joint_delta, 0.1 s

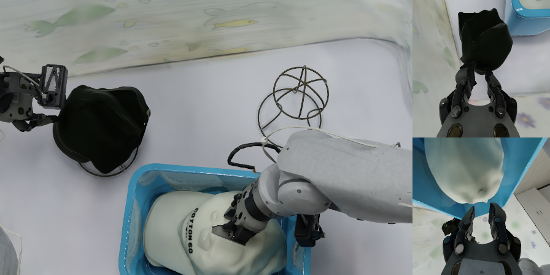R joints 49 -77 -59 -110 -139 19 -22, 316 -13 220, -14 45 -88, -89 33 31, 32. L joints -15 -72 80 -25 56 -53 78, 560 260 233, -2 -59 -81, -97 20 -12, 18. Camera 193 41 1269, 26 -4 -96, -14 -99 0

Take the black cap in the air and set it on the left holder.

R488495498500493494511493 L500501501503502500504518
